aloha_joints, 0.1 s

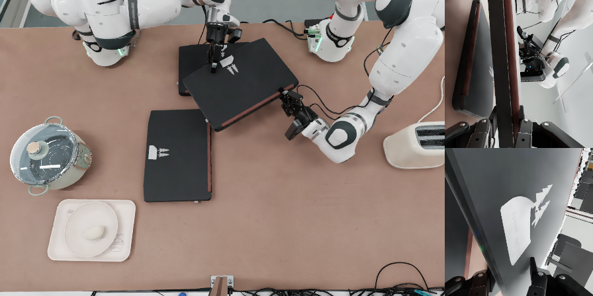R joints 29 66 76 -121 -103 59 41, 189 -26 138, 87 -13 -47, 48 28 83, 44. L joints 4 45 -15 -115 -44 81 71, 289 249 128, -78 -62 2, -3 7 100, 29. Camera 854 30 1052, -34 -1 -94, 1 100 -2
[0.064, 0.793, -0.259, -2.006, -0.761, 1.419, 1.247, 0.33, 0.501, 1.151, 1.322, -2.108, -1.801, 1.028, 0.710, 0.50]

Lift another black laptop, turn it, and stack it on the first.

[-0.003, 0.863, -0.294, -1.902, -0.713, 1.375, 1.188, 0.00, 0.664, 1.202, 1.291, -1.916, -1.662, 0.910, 0.797, 0.11]
